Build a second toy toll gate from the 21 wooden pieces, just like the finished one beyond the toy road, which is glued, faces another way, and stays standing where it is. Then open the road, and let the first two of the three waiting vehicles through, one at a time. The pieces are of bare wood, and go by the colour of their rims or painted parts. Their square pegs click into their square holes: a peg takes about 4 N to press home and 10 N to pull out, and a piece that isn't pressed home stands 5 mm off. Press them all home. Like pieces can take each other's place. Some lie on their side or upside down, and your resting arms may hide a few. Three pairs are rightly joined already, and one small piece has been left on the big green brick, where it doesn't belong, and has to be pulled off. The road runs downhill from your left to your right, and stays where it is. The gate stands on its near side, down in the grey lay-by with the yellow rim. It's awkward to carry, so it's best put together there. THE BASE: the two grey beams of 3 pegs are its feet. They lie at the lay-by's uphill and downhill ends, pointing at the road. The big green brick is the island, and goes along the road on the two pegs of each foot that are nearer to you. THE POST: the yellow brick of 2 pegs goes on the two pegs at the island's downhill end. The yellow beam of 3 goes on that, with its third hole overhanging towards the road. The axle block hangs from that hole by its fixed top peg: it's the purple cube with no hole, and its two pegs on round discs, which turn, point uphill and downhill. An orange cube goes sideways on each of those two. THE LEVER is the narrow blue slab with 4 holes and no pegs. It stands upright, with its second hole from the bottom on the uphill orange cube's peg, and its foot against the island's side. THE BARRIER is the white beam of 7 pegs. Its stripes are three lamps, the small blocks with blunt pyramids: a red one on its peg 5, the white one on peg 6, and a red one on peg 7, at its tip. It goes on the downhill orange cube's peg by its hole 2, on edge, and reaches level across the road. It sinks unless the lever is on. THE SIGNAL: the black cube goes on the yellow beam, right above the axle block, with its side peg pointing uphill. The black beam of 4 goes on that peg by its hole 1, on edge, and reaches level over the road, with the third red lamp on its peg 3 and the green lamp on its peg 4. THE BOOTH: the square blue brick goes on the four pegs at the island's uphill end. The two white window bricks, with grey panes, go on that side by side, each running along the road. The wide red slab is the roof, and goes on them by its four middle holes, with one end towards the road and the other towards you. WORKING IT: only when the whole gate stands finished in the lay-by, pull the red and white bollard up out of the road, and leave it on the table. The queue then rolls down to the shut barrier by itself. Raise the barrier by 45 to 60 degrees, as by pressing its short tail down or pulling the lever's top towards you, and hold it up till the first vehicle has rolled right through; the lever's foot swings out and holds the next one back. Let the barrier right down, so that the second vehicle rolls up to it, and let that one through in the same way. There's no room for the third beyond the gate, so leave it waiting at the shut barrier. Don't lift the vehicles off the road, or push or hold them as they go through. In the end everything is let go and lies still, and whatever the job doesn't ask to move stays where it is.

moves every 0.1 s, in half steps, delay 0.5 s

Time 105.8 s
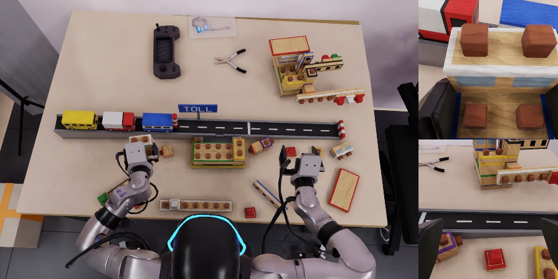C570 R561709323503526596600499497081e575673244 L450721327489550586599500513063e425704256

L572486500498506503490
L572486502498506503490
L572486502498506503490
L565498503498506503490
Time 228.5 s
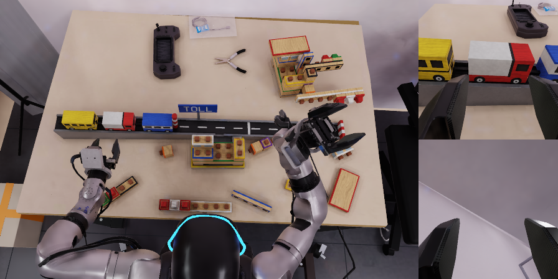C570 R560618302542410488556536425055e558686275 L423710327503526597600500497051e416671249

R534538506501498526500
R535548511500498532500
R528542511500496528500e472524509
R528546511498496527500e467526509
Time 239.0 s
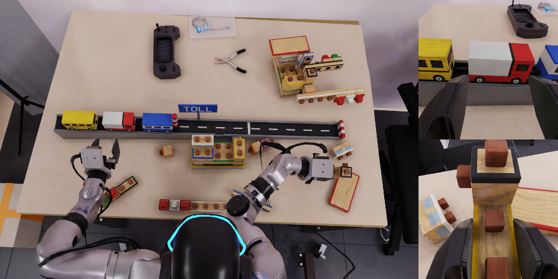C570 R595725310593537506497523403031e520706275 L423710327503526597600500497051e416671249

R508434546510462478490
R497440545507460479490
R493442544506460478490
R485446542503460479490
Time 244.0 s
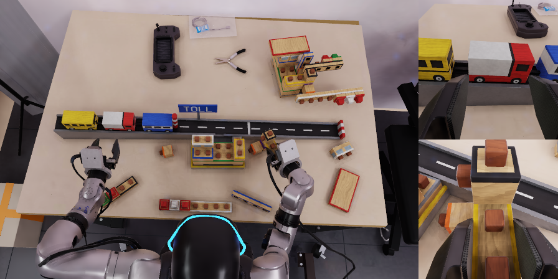C570 R546729329466550579592500539031e545720255 L423710327503526597600500497051e416671249

R498514499
R497512501
R497512501
R497512501
R497512501
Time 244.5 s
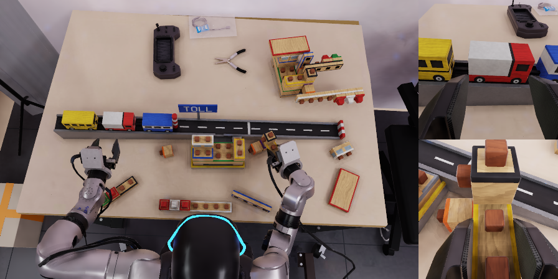C570 R547730328466551579592500539031e545720254 L423710327503526597600500497051e416671249

R497512501
R497514501
R499508502
R497506501
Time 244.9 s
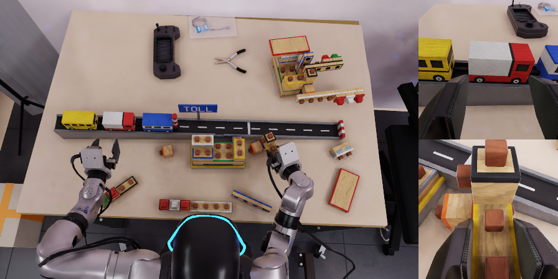C570 R547732328466550579592499540031e545721254 L423710327503526597600500497051e416671249

R498506499
R498506499
R498506499
R498506499
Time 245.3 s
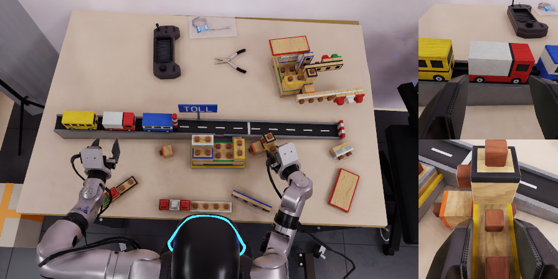C570 R547733329466550579592499540031e544721254 L423710327503526597600500497051e416671249

R498504499
R498504499
R498504499
R498504499
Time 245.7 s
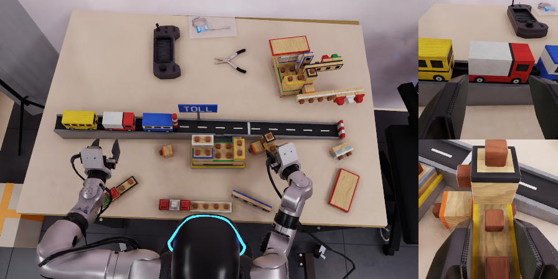C570 R547733329466550580592499540031e544721254 L423710327503526597600500497051e416671249

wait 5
R500508496497500501490
R501514494495500501490
R501518494495500501490
R502518492495502501490
R504520493493502500490
R503524490492502502490
R503530488489502503490
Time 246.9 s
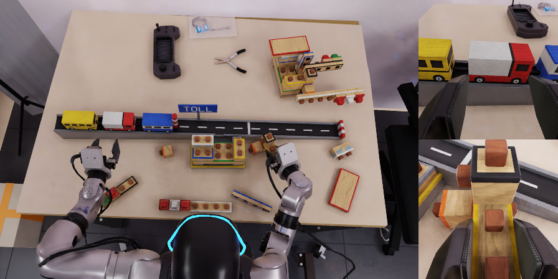C570 R547734329466551579592500539031e544721253 L423710327503526597600500497051e416671249

R503528488489504503490
R503526488489504503490
R503526488489502503490
R503526488489502503490
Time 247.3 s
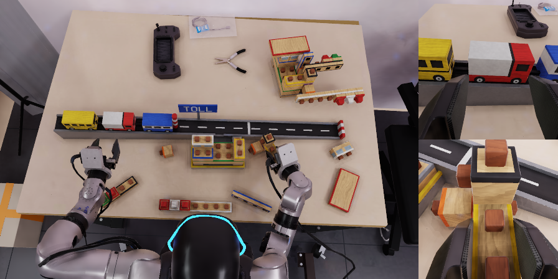C570 R547735329466551579592500540031e544721253 L423710327503526597600500497051e416671249

R503526488489504503490
R503526488489504503490
R503526488489504503490
R503526488489504503490
R503526488489504503490
R499508497497502501490 L502510485491510504500
R497490505504500498490 L503520471481520510500
R503466502505504499490 L502530460474528513500
R508440498507506500490 L503534458471530514500
R520424493515516502490 L501534459471528514500
R532418493522526501490 L499534458471528514500
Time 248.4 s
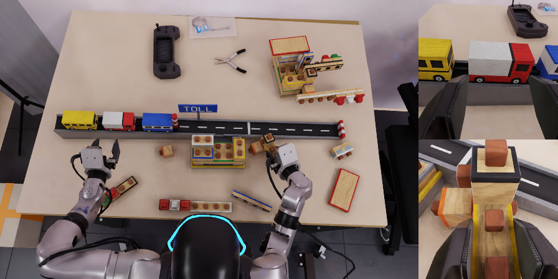C570 R547735329466550579592500540031e544721253 L423710327504526596600501495051e417670249

R541426489525532501490 L500536456471530514500
R545432486523534500490 L498534455470530515500
R546434485523534500490 L496534454472528516500
R546434485523534500490 L495534453472528516500
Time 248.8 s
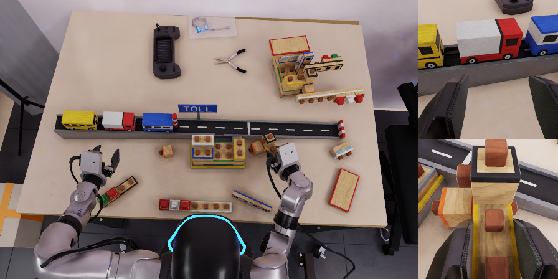C570 R547729328468549581593501536031e544721253 L424714321518541589597506477051e418665247

R544436484523534500490 L495534453472528516500
R544434484523534500490 L494534455469528517500
R528450491518522497490 L495532456469528517500
R516468496512510495490 L494530458472530516500
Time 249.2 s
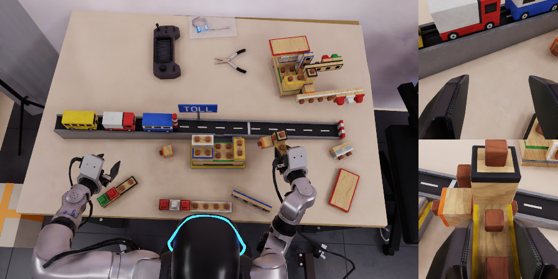C570 R553719325484539591598501517031e541722253 L425719313530556577590509458051e419662247

R506484501506502497490 L494528458473528515500
R503486502505500496490 L493524464479522513500
R501486503505500496490 L495522469480518511500
R501486503505500496490 L496516479487510506500
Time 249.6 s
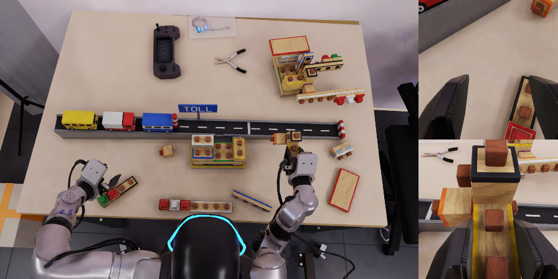C570 R560711323501529596600502499031e539722254 L426724306537570560580508441051e419662247

R501486503505500496490 L496512484490508506500
R500490500 L496512484490508506500
R500494500 L495514481489510507500
L495514481490510506500
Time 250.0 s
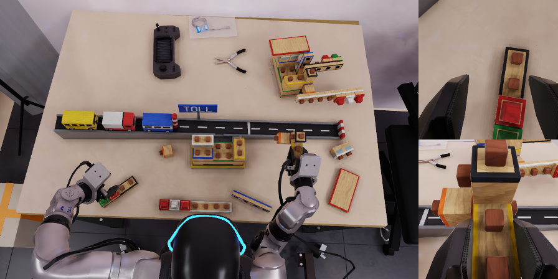C570 R561711322502528596600502497031e538722254 L426728300540580544570505428051e419662247

L497512482488510505500
L495510485491506504500
L496508491494502503500
L496504495
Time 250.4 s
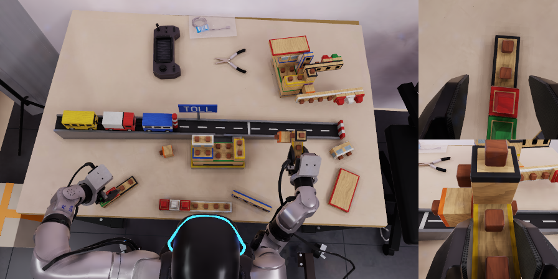C570 R561709322503526596600501497031e538722254 L426730297540584537565503424051e419662247

L498504496
L498502496
L498502496
L498502496
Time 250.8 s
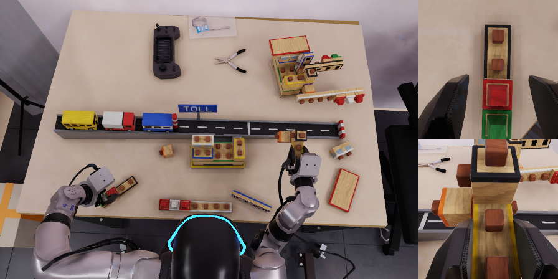C570 R561709323503526596600501497031e538722254 L426731295540586532561501421051e419663247

L497502498
hold
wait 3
L505520503
L509536505
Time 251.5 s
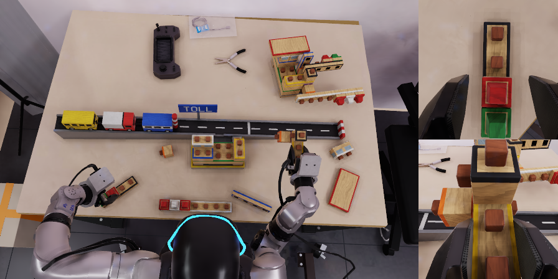C570 R561709323503526596600501497031e538722254 L425731295539587531561500421051e418663247

L509540508
L503526511
L503520511
L505516512
L505512512
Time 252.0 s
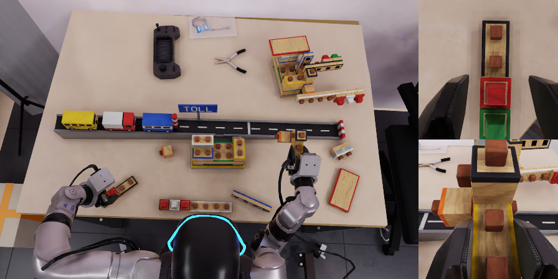C570 R561709323503526596600501497031e538722254 L427735294541586529561498421051e418665248

L505510512
L503508511
L503508511
L505508512
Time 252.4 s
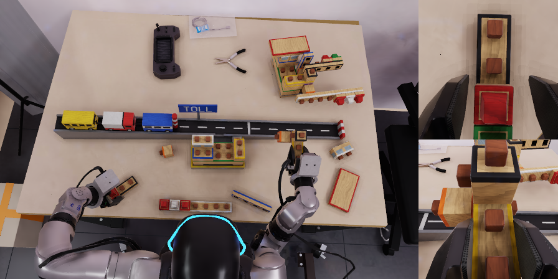C570 R561709323503526596600501497031e538722254 L427740295540587529561498421051e416670248

L505506512
L501500510
L500496507
L502494508503502499460
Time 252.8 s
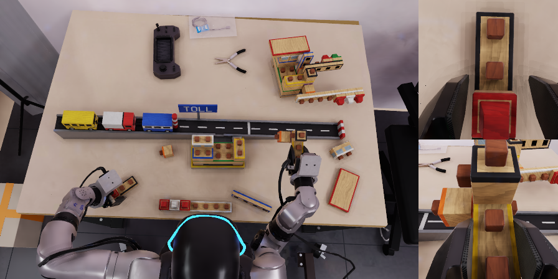C570 R561709323503526596600501497031e538722254 L428743295540587529561498421051e416672249

L502494508503502499460
L502494508503502499462
L504496505503502499469
L504496505503500499469
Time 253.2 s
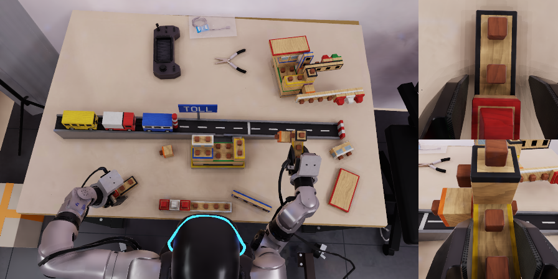C570 R561709323503526596600501497031e538722254 L428744296540587529561499421051e416674249

L502496504503500499469
hold
hold
hold
